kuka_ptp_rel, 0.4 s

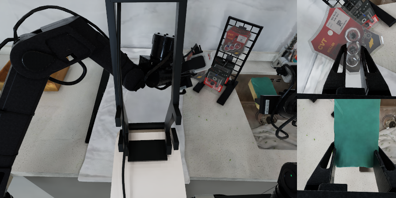R joints -6 46 -8 -15 -1 0, 217 -349 178, 74 -9 -67, -8 -100 5, 46. L joints -61 123 -77 -35 15 54, 338 -153 193, 57 -72 -40, -75 -27 -61, 17. Camera -110 12 579, 65 -4 -76, -4 -100 2

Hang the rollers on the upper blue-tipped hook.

R: PTP_REL {A1 -1.41, A2 0.11, A3 0.00, A4 -0.02, A5 1.24, A6 -0.37}
R: GRIP(0.6)
L: PTP_REL {A1 -1.01, A2 9.06, A3 -8.56, A4 -7.17, A5 -7.41, A6 11.57}
L: GRIP(0.0)
